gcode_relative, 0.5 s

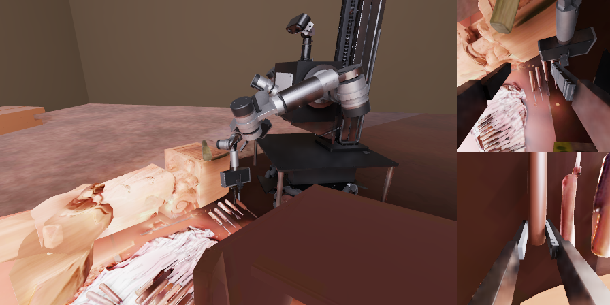R 277 -54 19, -4 19 -98, 91 42 4, 20. L 295 34 353, 40 -36 -84, -91 -29 -30, 50. Camera 436 1045 702, -10 -93 -34, -99 10 0

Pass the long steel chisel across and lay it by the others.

T1 G91 G1 X0.2 Y0.3 Z0.0 A0.1 B0.4 C-0.1 S34.4
T2 G91 G1 X0.0 Y0.0 Z0.0 A0.0 B0.0 C0.0 S49.7
